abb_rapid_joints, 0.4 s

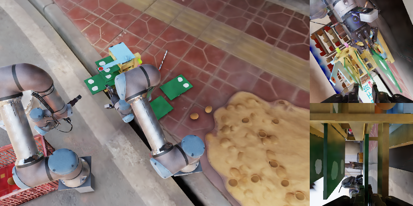R joints 113 -28 102 -74 87 90, 630 130 226, 90 44 0, 0 0 -100, 7. L joints 101 -42 127 -83 -214 125, 507 309 300, 71 -71 0, 39 39 -84, 26. Camera -335 -2 1546, 51 -13 -85, -14 -99 6
T_ROB_R: MoveAbsJ [113.0,-27.6,101.9,-74.0,87.3,90.3], vmax, fine, tool0;
T_ROB_R: g_MoveTo 7.3;
T_ROB_L: MoveAbsJ [101.0,-42.0,126.6,-83.4,-213.7,124.9], vmax, fine, tool0;
T_ROB_L: g_MoveTo 25.8;

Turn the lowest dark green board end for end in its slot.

T_ROB_R: g_MoveTo 0.3;
T_ROB_L: MoveAbsJ [95.4,-29.0,110.7,-80.8,-220.3,91.3], vmax, fine, tool0;
T_ROB_L: g_MoveTo 25.5;
